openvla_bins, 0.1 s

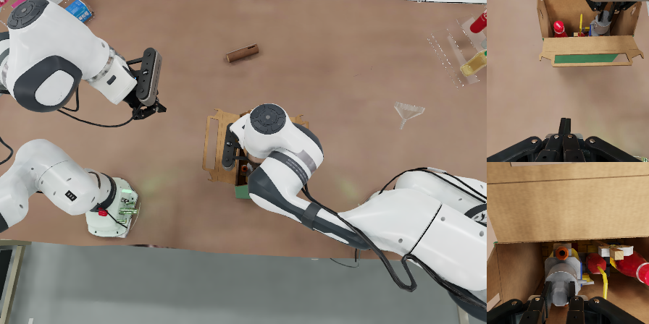R 43 11 890, -1 26 96, 8 -96 26, 23. L -223 -143 764, 34 26 90, -5 96 -26, 0. Camera 1114, 1 -26 -96

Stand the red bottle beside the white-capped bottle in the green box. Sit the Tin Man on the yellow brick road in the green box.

128 129 131 128 128 128 0 128 128 128 128 128 128 1
